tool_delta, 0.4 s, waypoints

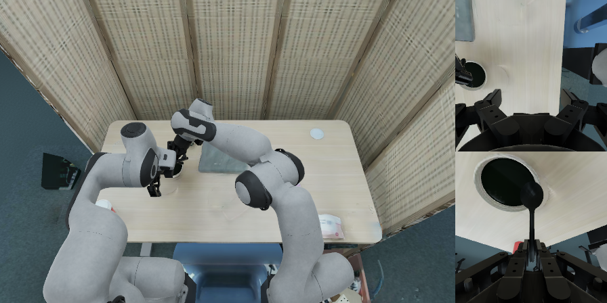R -270 1036 617, -51 75 -42, 67 3 -75, 9. L -265 901 442, 0 100 -2, -1 -2 -100, 85. Camera 1211, -1 84 54, 100 1 0

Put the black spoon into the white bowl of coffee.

R496489505503493506492
